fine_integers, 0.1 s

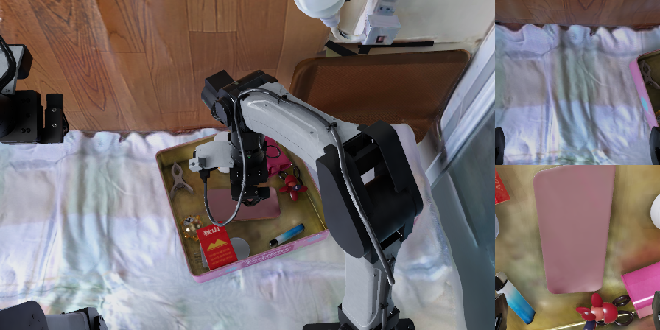R 294 -46 105, 0 0 -100, 100 2 0, 97. L 275 278 325, 48 2 -88, 1 -100 -2, 98. Camera -116 -23 823, 53 -3 -85, -5 -100 0
29385,-4614,10513,-21946,-22456,82,9703,27484,27837,32483,-30210,7,-7643,9820

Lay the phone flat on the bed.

28681,-4543,7086,-22270,-22075,147,9816,27492,27836,32501,-30208,7,-7654,9820
